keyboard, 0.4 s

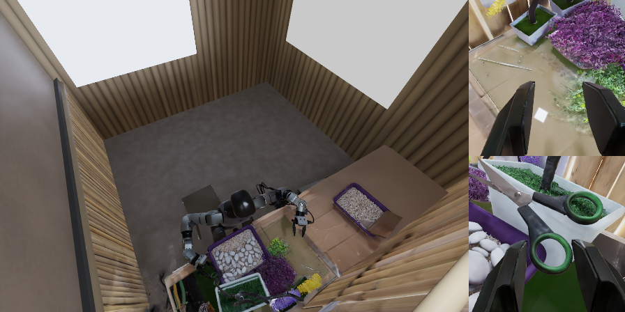R -112 1312 186, 85 10 -53, -49 -24 -84, 34. L 364 1257 378, -11 53 -84, -99 3 15, 39. Camera 1433, 0 80 60, 100 0 0

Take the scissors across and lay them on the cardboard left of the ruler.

R> d57 r2 w15 k7 q4 j1 x14 L> a20 s17 k1 e2 l1 x1
